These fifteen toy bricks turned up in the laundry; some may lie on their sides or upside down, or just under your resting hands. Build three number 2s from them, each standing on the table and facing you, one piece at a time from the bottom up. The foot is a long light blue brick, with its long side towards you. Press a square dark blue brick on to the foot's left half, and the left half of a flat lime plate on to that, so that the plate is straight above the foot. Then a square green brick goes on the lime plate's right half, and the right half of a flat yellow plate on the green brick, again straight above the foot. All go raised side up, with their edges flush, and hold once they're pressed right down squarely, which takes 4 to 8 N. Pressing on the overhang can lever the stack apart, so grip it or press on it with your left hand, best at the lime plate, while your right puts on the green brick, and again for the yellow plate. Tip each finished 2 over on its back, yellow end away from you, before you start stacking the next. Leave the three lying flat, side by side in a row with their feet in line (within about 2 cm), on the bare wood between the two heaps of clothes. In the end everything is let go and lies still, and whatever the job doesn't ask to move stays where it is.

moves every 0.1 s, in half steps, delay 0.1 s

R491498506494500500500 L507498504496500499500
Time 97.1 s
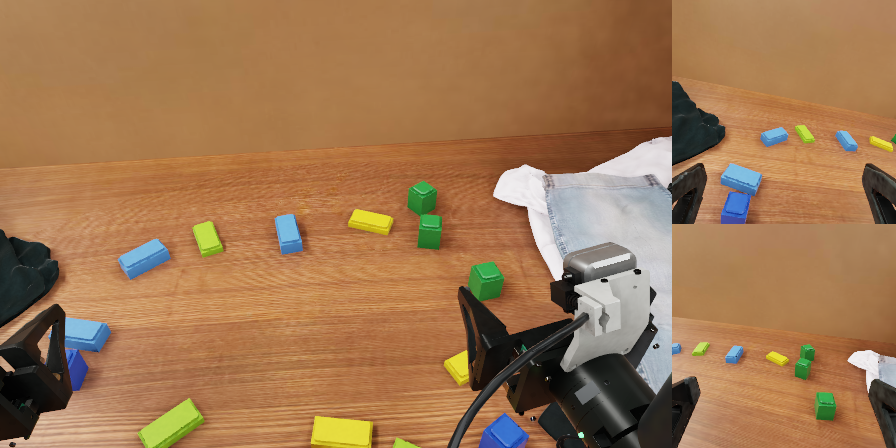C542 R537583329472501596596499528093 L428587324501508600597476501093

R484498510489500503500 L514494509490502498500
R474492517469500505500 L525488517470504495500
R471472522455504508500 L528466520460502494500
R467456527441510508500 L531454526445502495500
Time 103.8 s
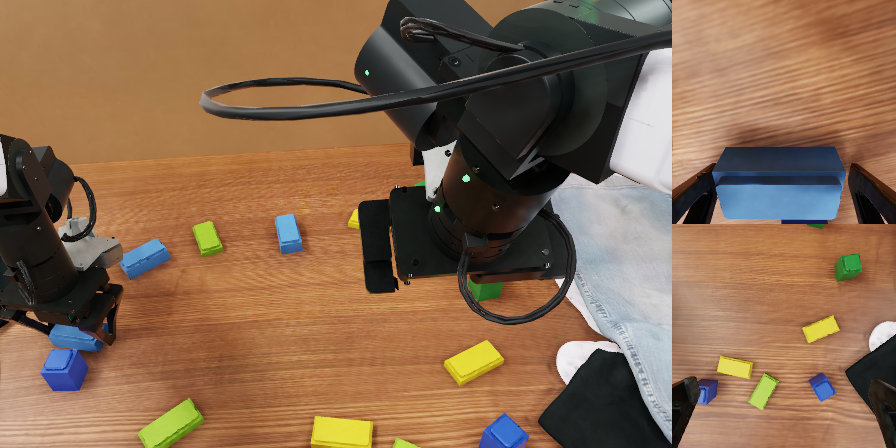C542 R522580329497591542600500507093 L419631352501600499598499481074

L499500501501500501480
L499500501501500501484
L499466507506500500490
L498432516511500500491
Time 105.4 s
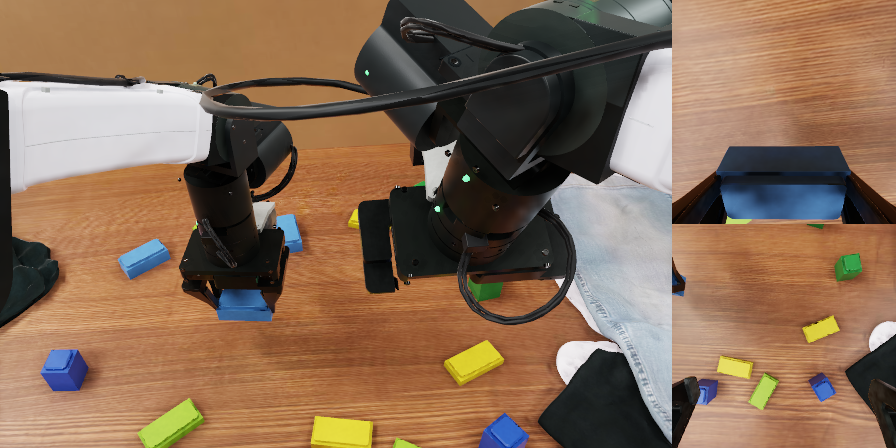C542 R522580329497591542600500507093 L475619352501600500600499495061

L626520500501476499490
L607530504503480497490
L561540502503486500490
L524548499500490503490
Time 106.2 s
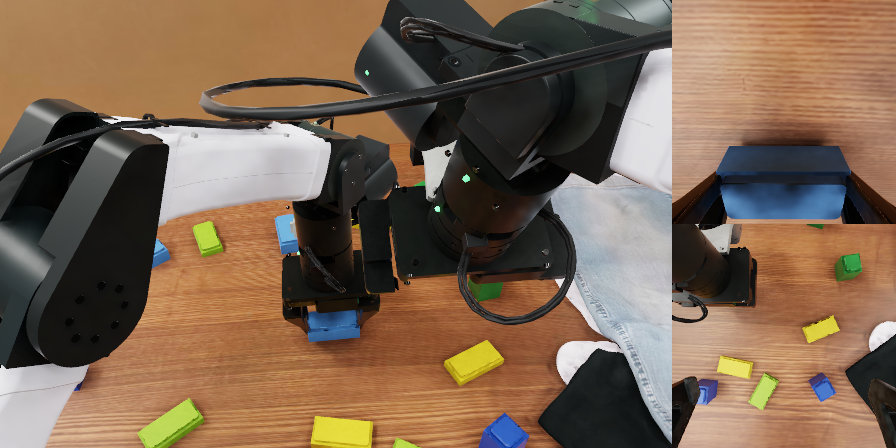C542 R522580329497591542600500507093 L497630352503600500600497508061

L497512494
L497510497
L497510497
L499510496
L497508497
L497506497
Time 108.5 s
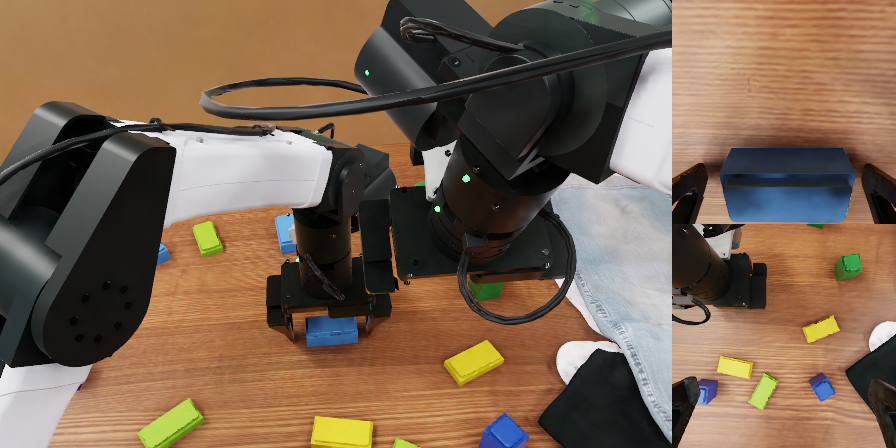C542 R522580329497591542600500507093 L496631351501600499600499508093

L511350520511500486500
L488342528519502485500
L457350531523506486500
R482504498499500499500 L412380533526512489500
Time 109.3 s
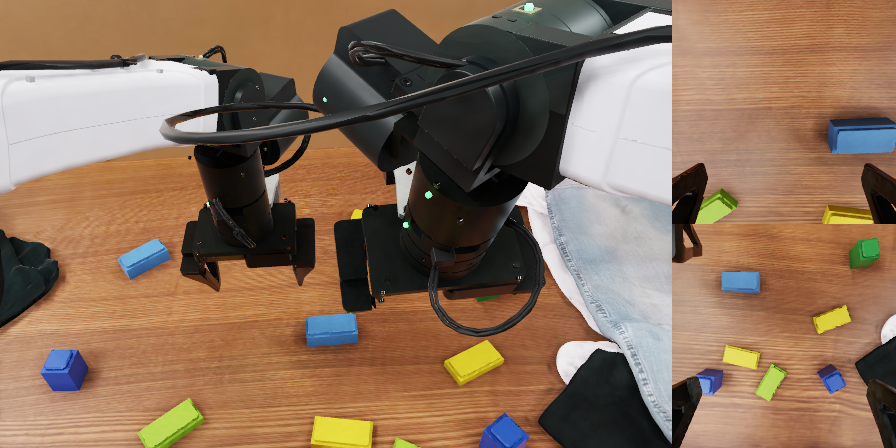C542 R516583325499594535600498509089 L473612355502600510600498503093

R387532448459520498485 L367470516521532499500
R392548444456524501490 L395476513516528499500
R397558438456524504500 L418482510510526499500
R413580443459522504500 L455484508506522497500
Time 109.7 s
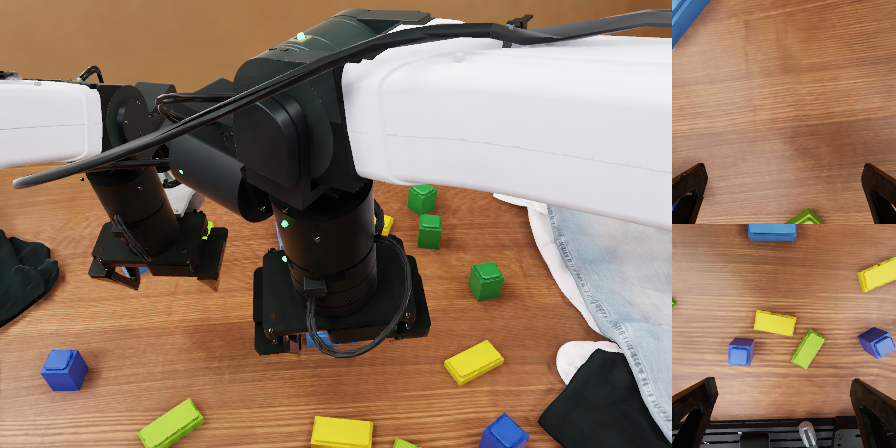C542 R499591316505599514600494505072 L449614357500599515600501494093

R418600451465518504500 L476480507504516496500
R442604467477512503500 L496474510507512493500
R472606469483508497500 L503474509507508493500
R493580476487506496500 L506474509506506492500
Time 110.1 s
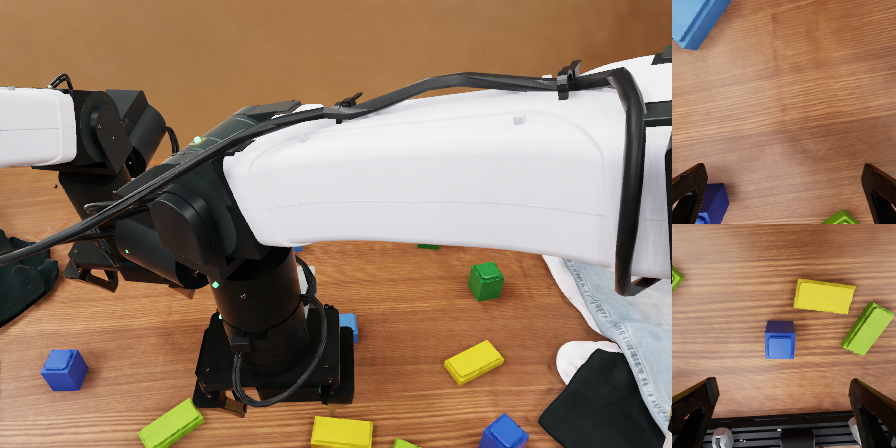C542 R488607311503600500600497498071 L444616357499599514599502488093

R500560483492504494500 L508474509506504492500
R500534486493502496500 L508474509507504490500
R500522489494500497500 L507472510507504490500
R499516490 L508474509507502493500
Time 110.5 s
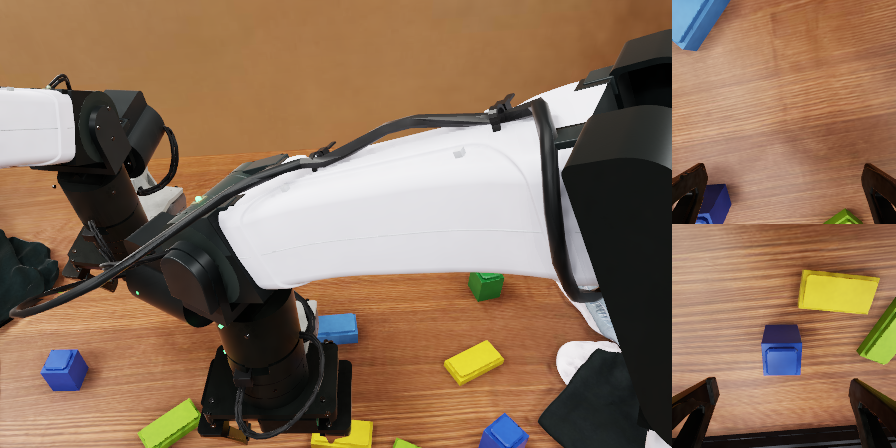C542 R487614309503600498600497496071 L443616357500599514599502487093

R499514490496500496500 L508474509507502493500
R499512490496500496500 L507476510507502496500
R500512492 L506480509506500497500
R500510494 L501486507
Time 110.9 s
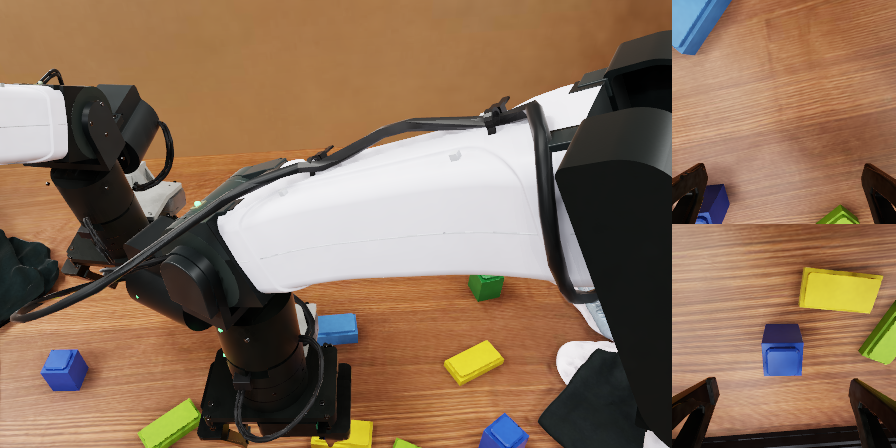C542 R487615309504600497600496496071 L444614357503599515599499486093

R500506494 L500492506
R500504497 L500494503
L500496503
hold
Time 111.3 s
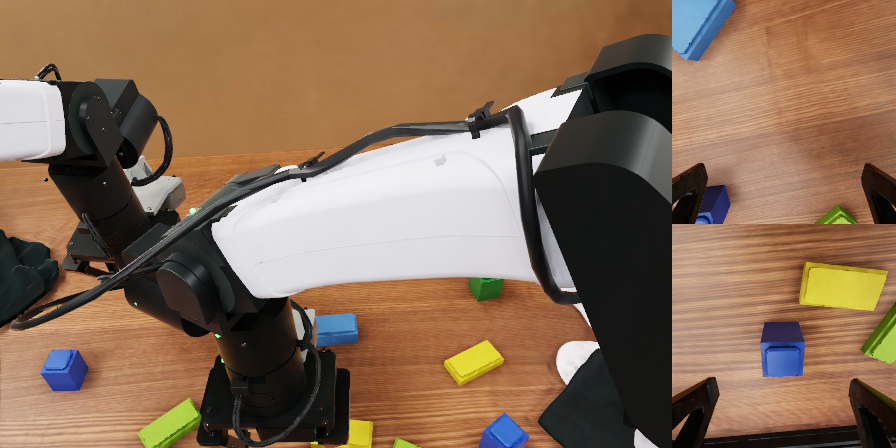C542 R487616308505600496600495496071 L444613358503599517599499486093

hold
hold
hold
R501512499
R504526499503498500500
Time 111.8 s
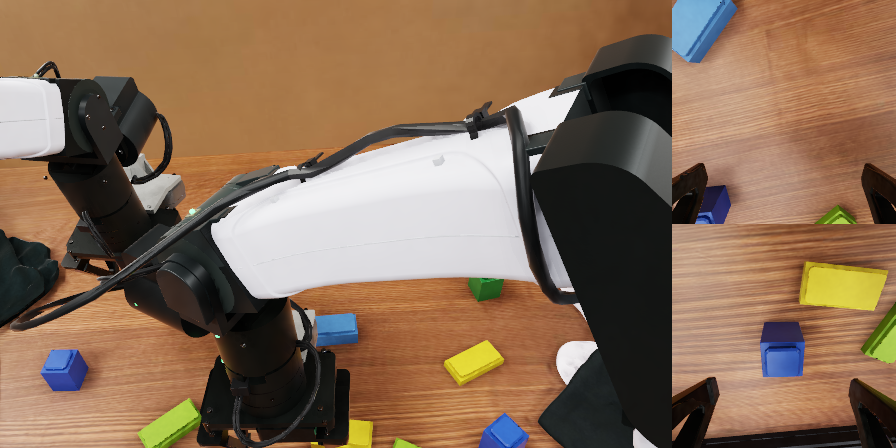C542 R487616308505600496600495496071 L444613358503599517599499486093

R506548497506498503500
R506562497507498504500
R507552499506498503500
R508536500504500501500
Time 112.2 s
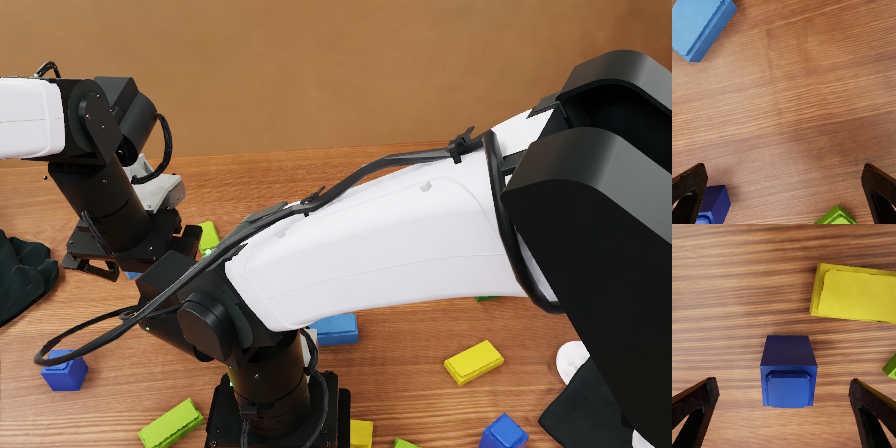C542 R487624308501600498600499497071 L444613358503599517599499486093

R506518503
R506506503
R503502503503500500488
R503502503503500500488
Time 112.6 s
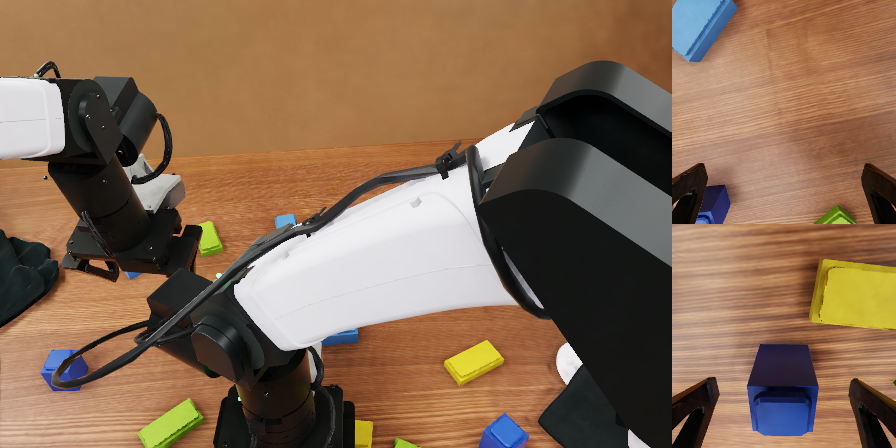C542 R487627307500600499600500497068 L444613358503599517599499486093

R503502503503500500484
R503502503503500500489
R503502503503500500480 L510498485
R500500503501500501485 L522496471500498497500
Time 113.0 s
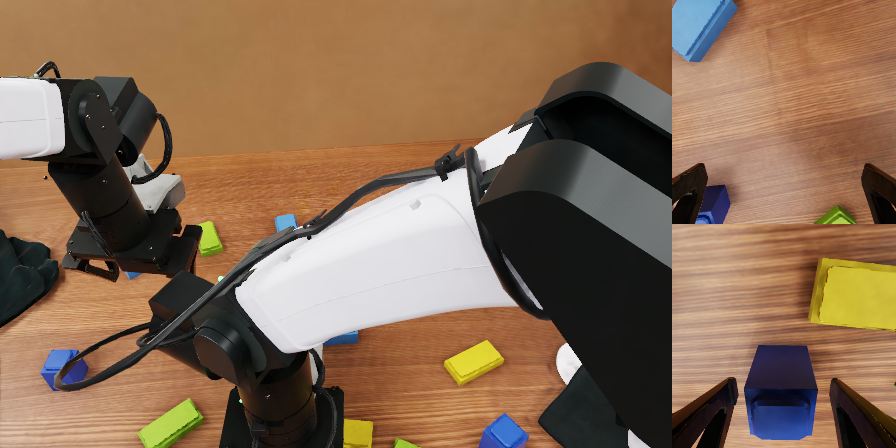C542 R487628307500600499600500497046 L444612358503599517599499486093

R500498503501500501478 L525492437492482497500
R500498503501500501485 L529498407482466496500
R496468507504500504490 L527504393475442494500
R490438513507500507490 L524510393472426494500
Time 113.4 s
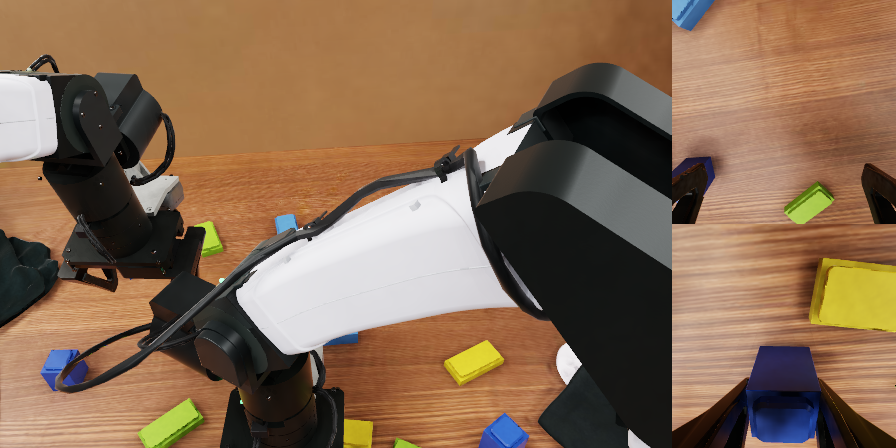C542 R487628307500600499600500497031 L448609349504599514600497496093

R505416526508500509490 L518514398473414498500
R514400543511498511490 L512518404473408501500
R553408560510494510490 L511530408474410505500
R588422573507490507490 L514540411477416508500
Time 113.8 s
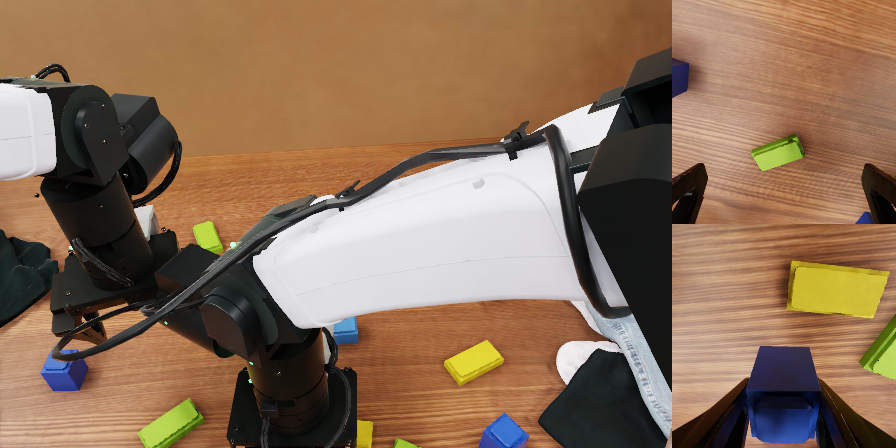C542 R492619309500600499600500496031 L451608335501600503593498536093

R594428593510484507490 L514558422480438508500
R588432604511476509490 L509572435484456507500
R557452609507472504490 L502568456489474506500
R529464615504472504490 L500558472493486504500
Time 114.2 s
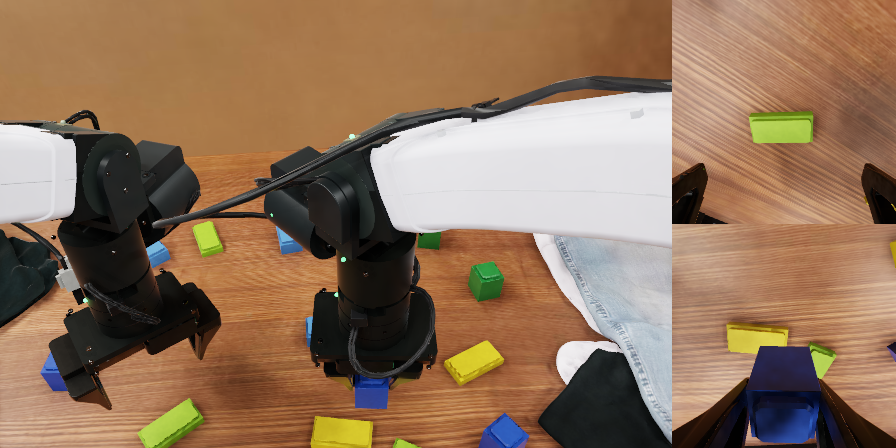C542 R508610323499600502600501496031 L453615325499600495579504562093

R471476607501474501490 L500542480494494503500
R434488593499478501490 L500534477491498503500
R409498578500486503490 L497528477490500504500
R400506561501490504490 L499526479491500503500
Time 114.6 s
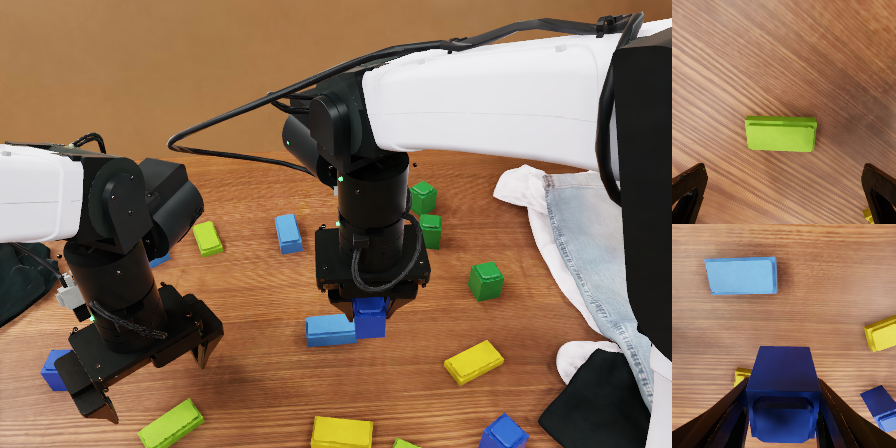C542 R505608341499600502600501505031 L453618325499600496575504565093

R413514546501494504490 L499526479491502503500
R430516537 L499526479491502503500
R461526532 L500522483491502503500
R484536530 L499516490494502503500
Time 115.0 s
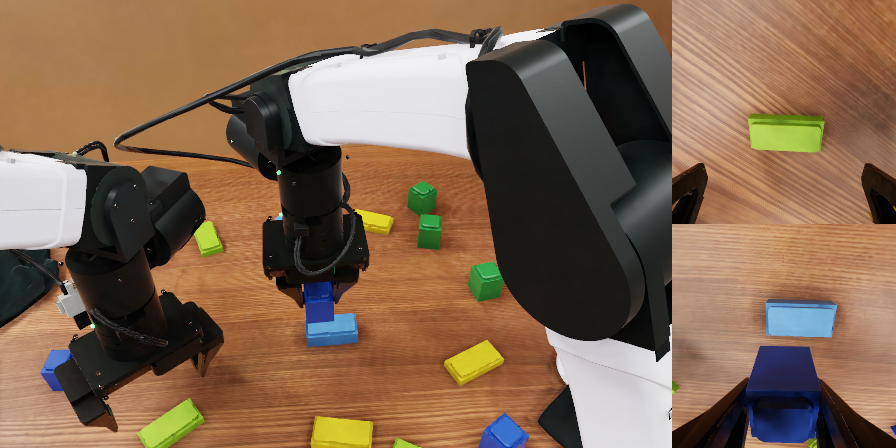C542 R493612348499600502600501509031 L453619323498600494576505565093

R496534524 L500510494
R503530514 L500504497
R507524504
R508518503493500499490
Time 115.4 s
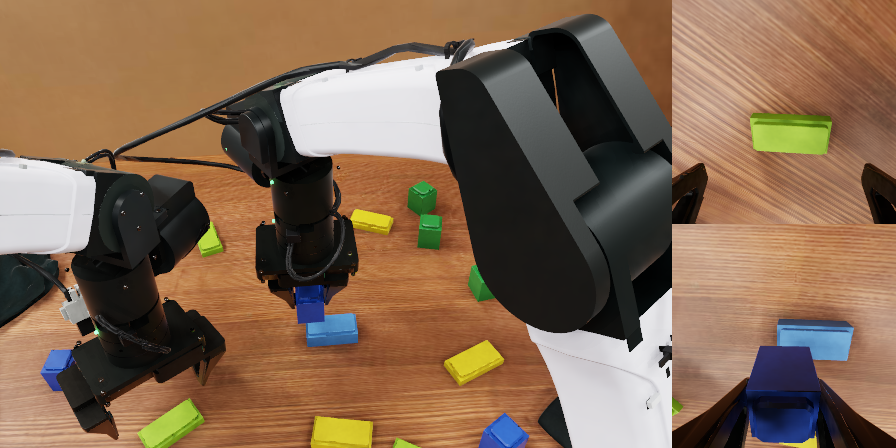C542 R491616350497600504600503509031 L453621322498600492576507565093

R507514504
R504512504
R503506503
R501504504
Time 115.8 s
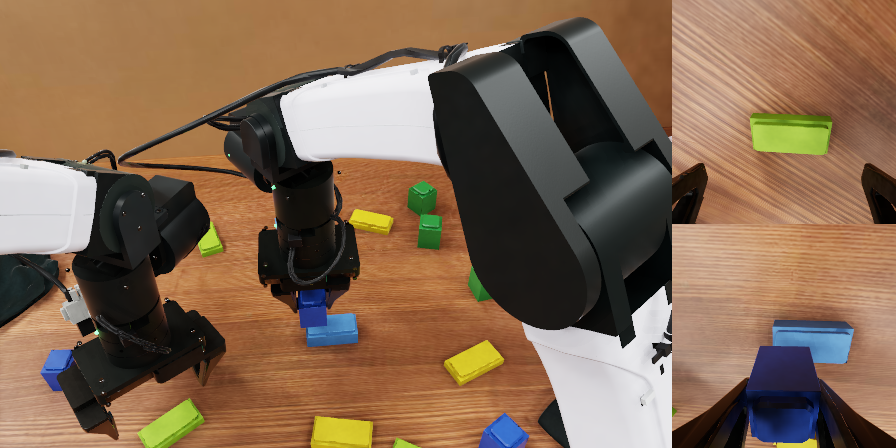C542 R491618350498600503600502509031 L453621322498600492576507565093

R500502506
R497500506
R494494506
R493492504
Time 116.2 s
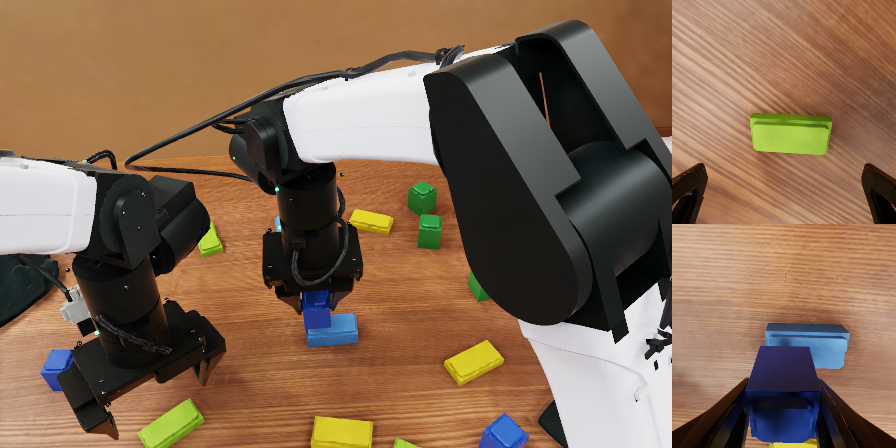C542 R492619351499600502600501509031 L453621322498600492576507565093

R496494501
hold
hold
hold
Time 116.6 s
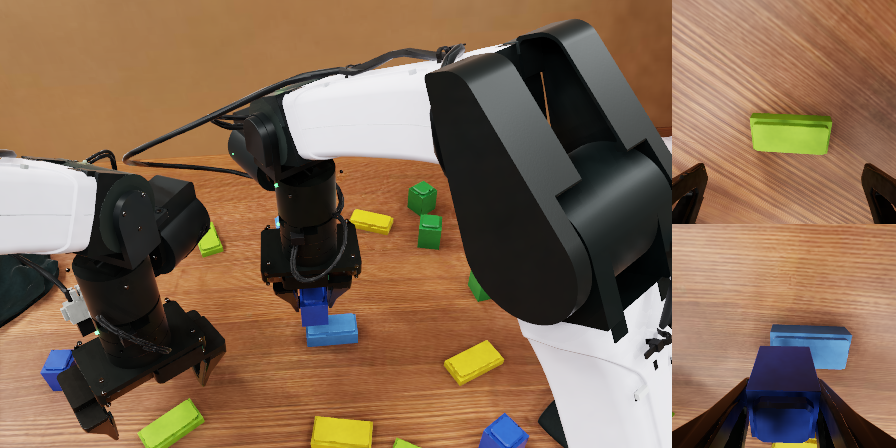C542 R492618351498600502600502509031 L453621322498600492576507565093

R501504501
R503508500
R504512499499502499490
R506518497
R506518497
R506520497
R506518497
R507516496
R506516494
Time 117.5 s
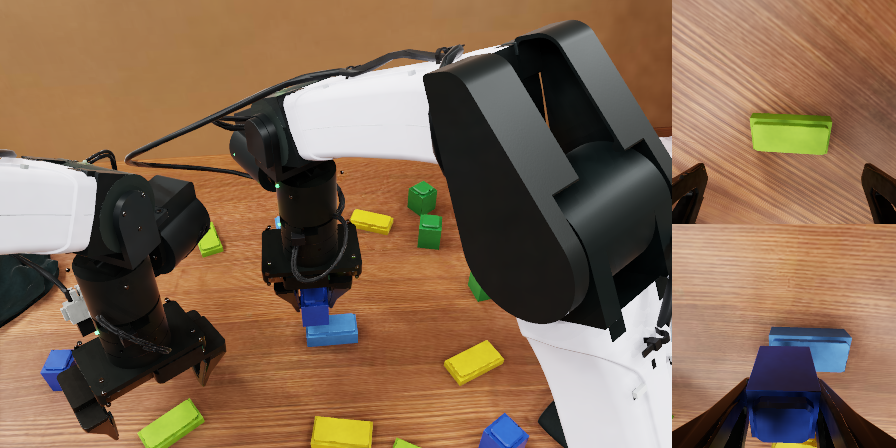C542 R492619352498600502600502509031 L453621322498600492576507565093

R506516494
R506516494
R507516493
R507512493
R504506496
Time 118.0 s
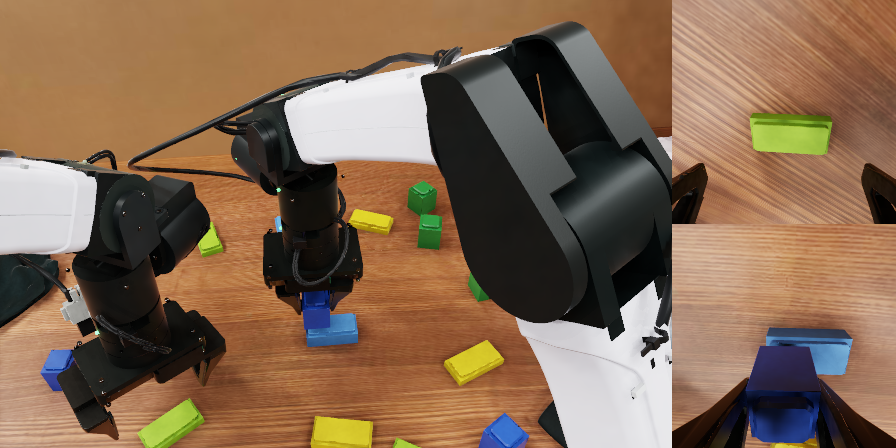C542 R492620351498600501600502509031 L453621322498600492576507565093

hold
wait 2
R499504501500502500490
R497506503
R499508501499504499490
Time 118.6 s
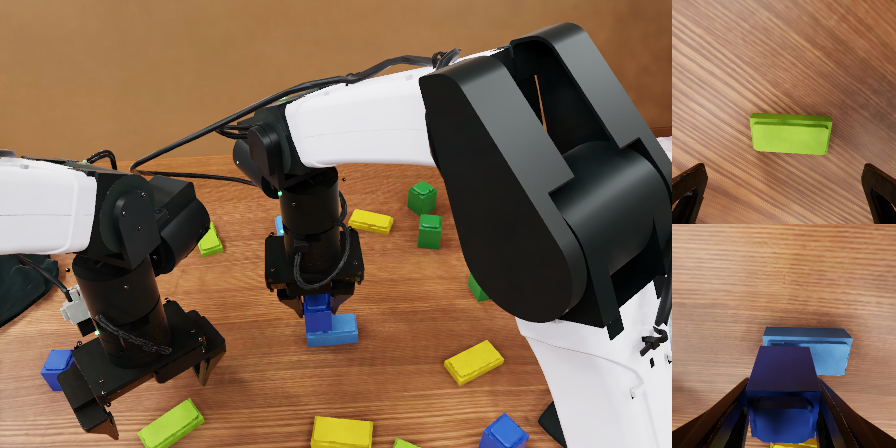C542 R493621351498600501600501509031 L453621322498600492576507565093

R500510500
R500510500
R500510500499502499490
R501512499497502497490
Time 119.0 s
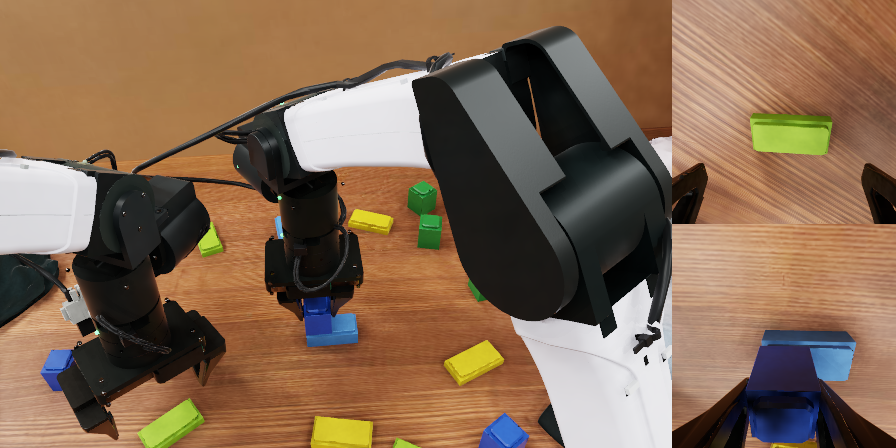C542 R493622351499600500600501508031 L453621322497600492576507565093

R501516496494502497490
R501516496494502497490
R503520494493502496490
R503520494494502494490
R503520497496502496490
R501526496494502497490
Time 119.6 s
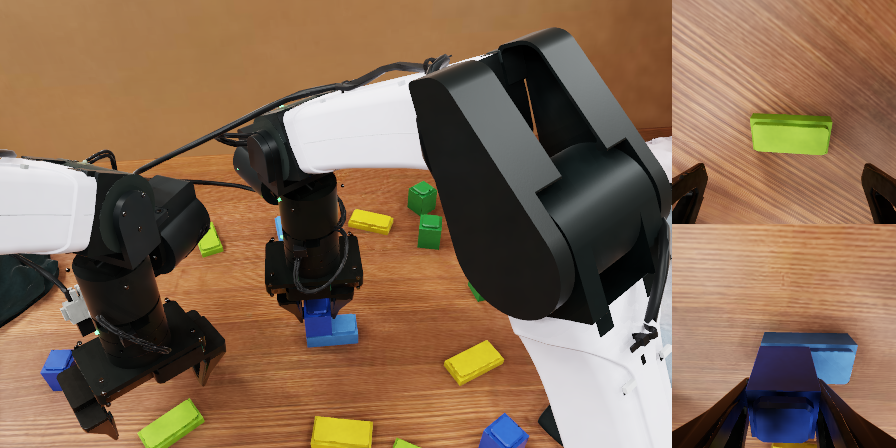C542 R493623351499600500600501508031 L453621322497600492576507565093

R503530494494500497490
R503528494494500497490
R503528494496500496490
R504528496496502496490
R503528494494502494490
R503528494493502496490
R503528494494500497490
R503528494494500497490
R503528494494500497490
R503528494496502496490
R503528494494502494490
R504528496494502494490
R503528494494502497490
R503528494494502497490
R500512497497500497514 L500514497
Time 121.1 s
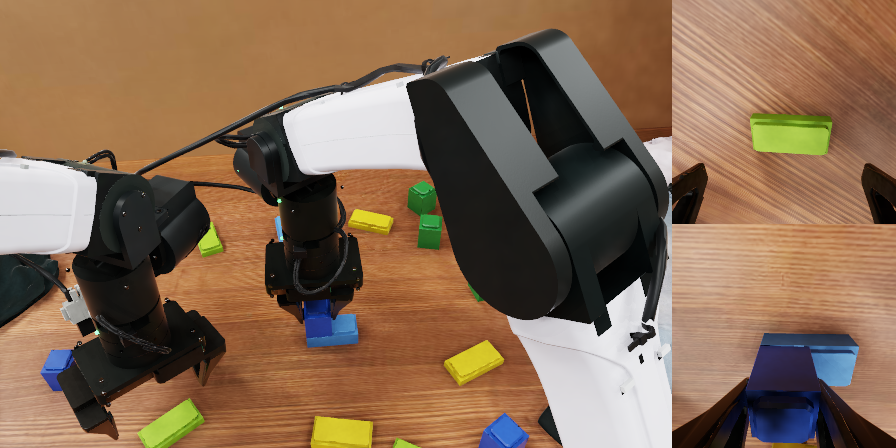C542 R493623351499600500600501508031 L453621322497600492576507565093

R500496500500500500509 L499528493501502499500
R499494501500500500515 L499548490503504497500
R497488503501500501509 L499560490507504496500
R491446511511500509529 L499550490507502496500
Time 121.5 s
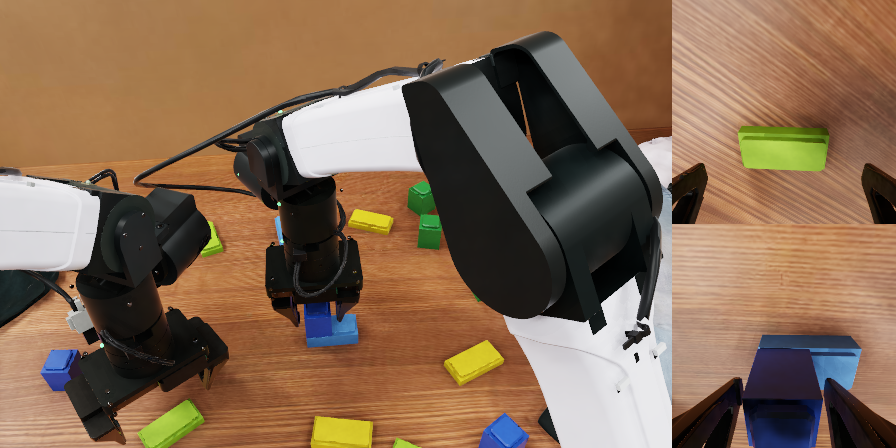C542 R493625351500600499600500508046 L454626323499600497576503565093

R486402520522500514525 L497536489503502497500
R486386522525500517512 L499520490
R484380521527500519500 L499512493
R489398517520500514500 L499508493497502500491
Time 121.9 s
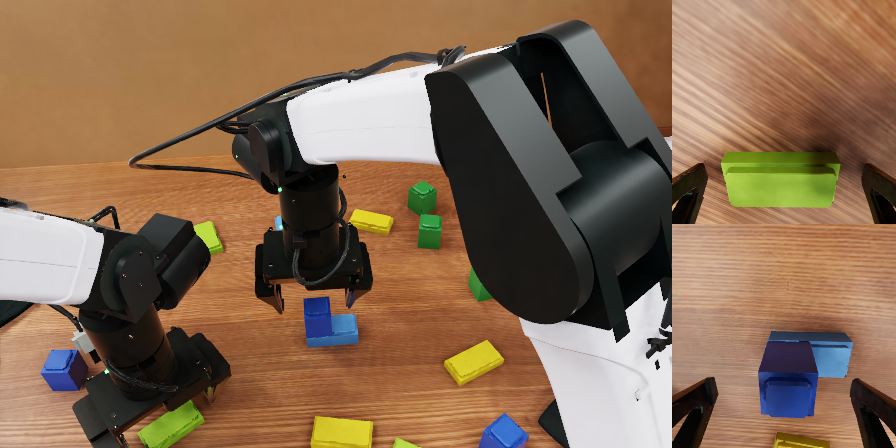C542 R492618352496600504600504508072 L453632323501600500576499564093

R491416511514500509500 L499508493497502500491
R504414521511502506500 L500508494499502499487
R515402533511502506500 L499508493499502499491
R542404574517510506500 L500508492497500500485
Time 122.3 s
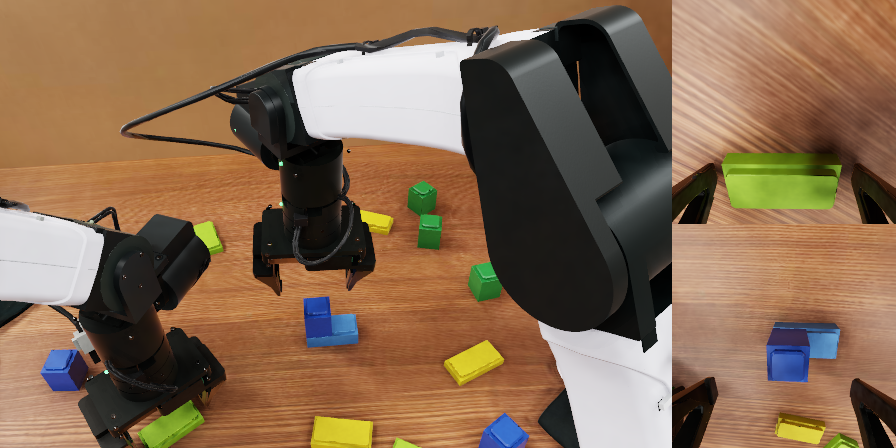C542 R493610353495600506600504507072 L453632323500600501576499564079

R563416604518514504500 L500508492497500500489
R585428624521518502500 L500510492496500499480
R595446628520520497500 L500510492496500499484
R602474624516520496500 L504478499501502496490
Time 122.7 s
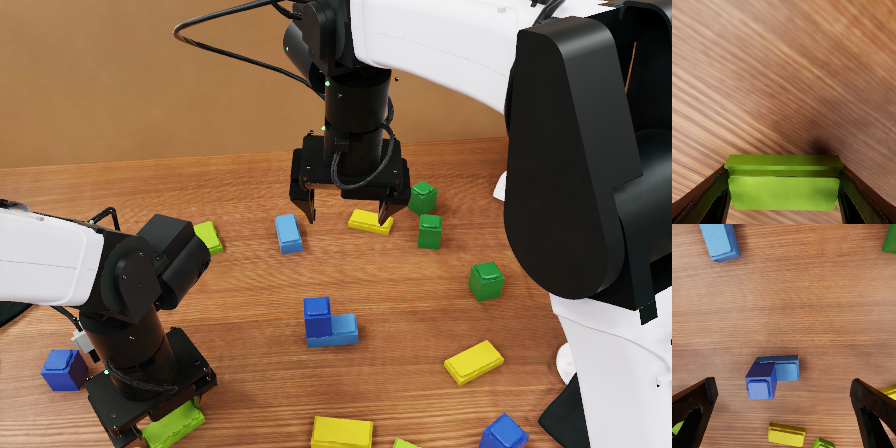C542 R504598369493599514600508495072 L453632323500600501577499564061

R603490623514520494500 L508446506506502494491
R607538592500516489500 L514404511507504493491
R608578562489514486500 L524368527511506492490
R580584542487506487500 L549366556511518492490
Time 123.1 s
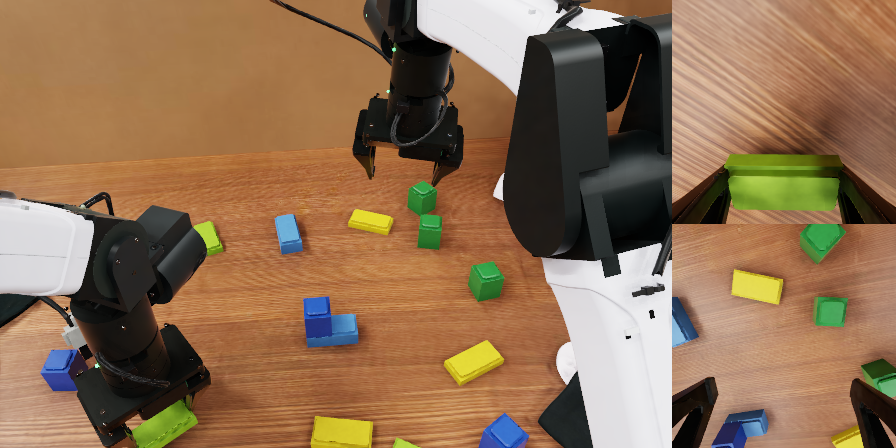C542 R522602387497599517598506481072 L453625321499600498577502564061

R555570539494500491500 L567384566507530493490
R524534530503496494500 L585410579506544494490
R507510527510494496500 L593432580503550494490
R501496516509496497500 L600450584503556494490
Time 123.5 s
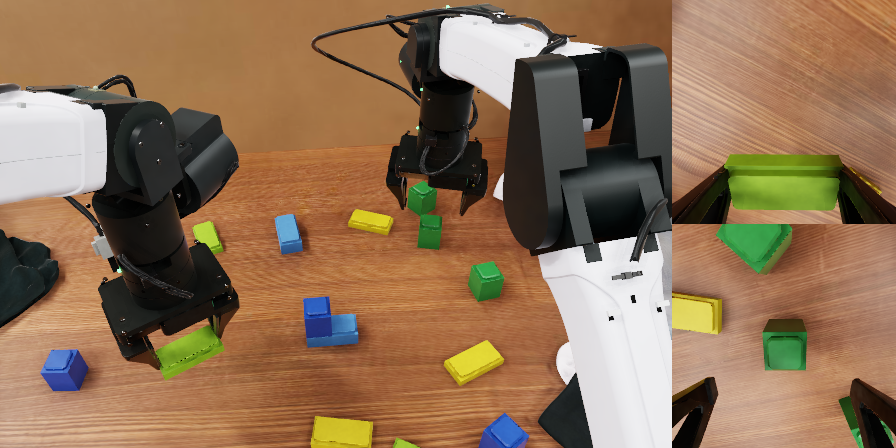C542 R531616391500600510598502478072 L463607332500600501586500551061

R503496506504496496500 L604458586504558493490
R504496499 L604480580503556494490
R504492501 L601498575501552496490
R504490501 L591510559503540494490
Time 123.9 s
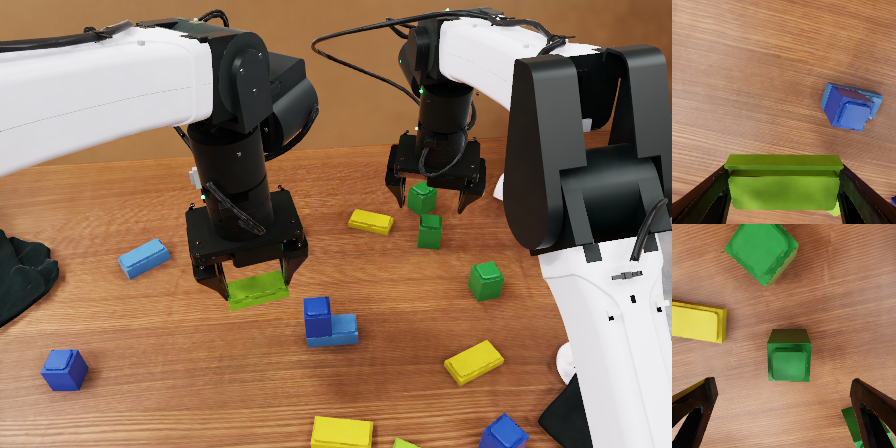C542 R531617392500599511598502479072 L480603346501600502597499525061

R503490503 L583512548504530493490
R503490503 L562526523501518496490
R501490501 L548540509499510496490
R500490503 L531542497
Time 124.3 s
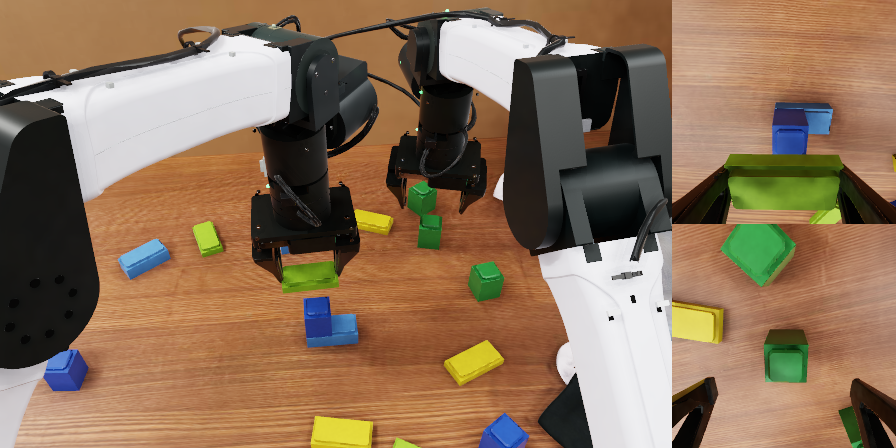C542 R532617392501599511598501479072 L492608353501600503599498510061

R499490501 L523536497
R499490501 L510522493
R497490503 L504516490
R499490501 L503510492
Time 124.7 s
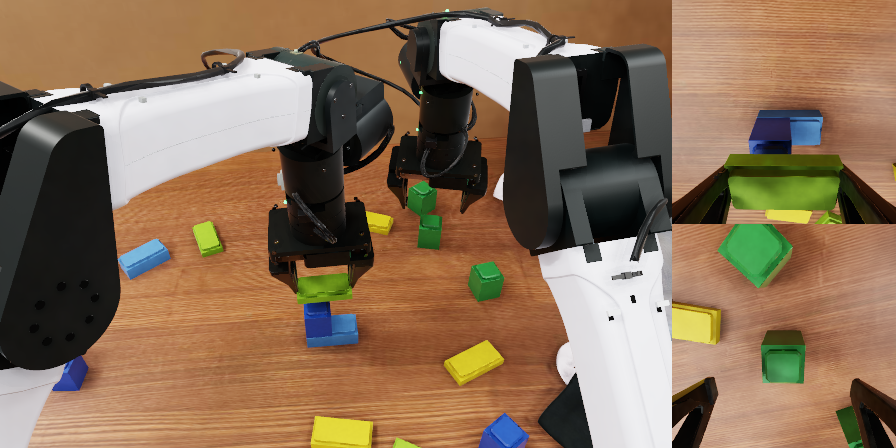C542 R532617392502599512598500480072 L495612353502600504600498508061

R499490501 L503508492
R499490501 L504508493
R499492501 L504508493
R499492501 L503506494
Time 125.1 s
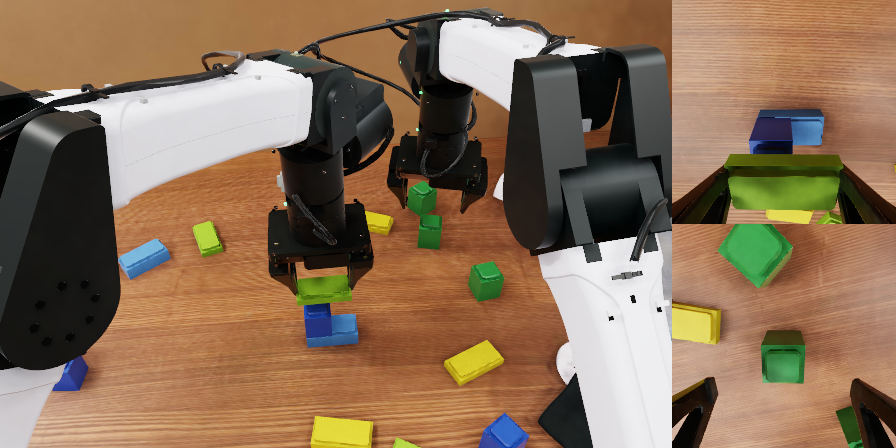C542 R532617392502599512598500480072 L495612353502600503600498508061

R499492501 L503504494
R499492501 L503504497
R499492501
R499492501
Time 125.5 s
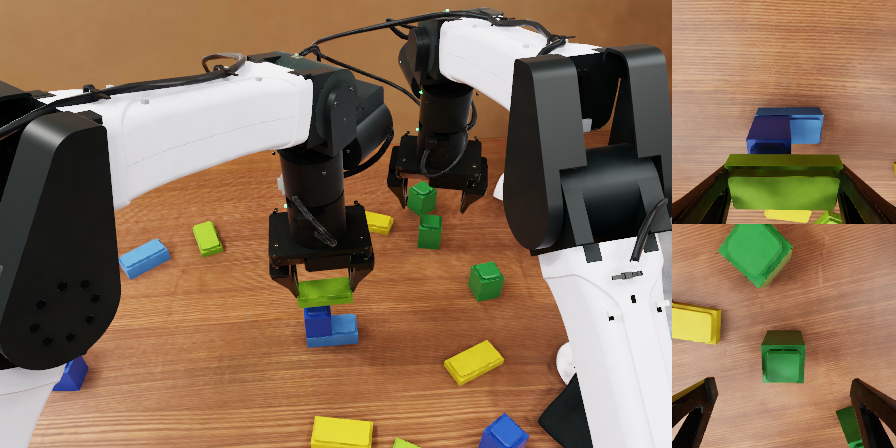C542 R532617392502599512598500480072 L495613353502600502600497509061

R500494500
R500498500
hold
hold
